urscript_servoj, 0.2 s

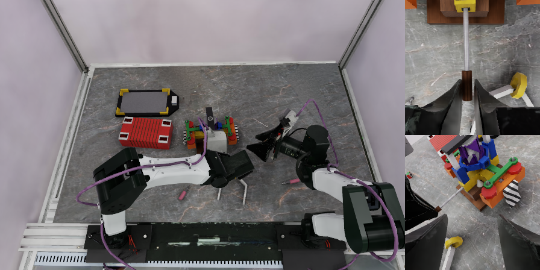R joints 6 73 18 43 -51 11, 279 -139 140, 53 84 -12, 77 -53 -34, 59. L joints -68 106 70 -39 -41 -67, 220 -7 65, 68 6 -73, 8 -100 0, 12. Camera -172 6 956, 50 3 -86, 1 -100 -3
servoj([0.1013, 1.2798, 0.3077, 0.7547, -0.8986, 0.1862]) # right
rq_move(75) # right
servoj([-1.1852, 1.8441, 1.2213, -0.6760, -0.7094, -1.1660]) # left
rq_move(220) # left

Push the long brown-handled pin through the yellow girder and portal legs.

servoj([-1.1569, 1.8478, 1.2121, -0.6239, -0.7106, -1.1244]) # left
rq_move(255) # left
